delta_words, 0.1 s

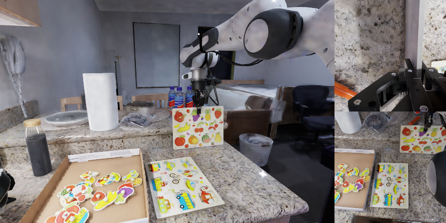R 168 215 853, 1 99 -12, 21 -12 -97, 11. Camera 413, 0 25 97, 100 0 0

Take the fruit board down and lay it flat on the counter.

R right 1 up 2 near 3 tipaway 0 close 11
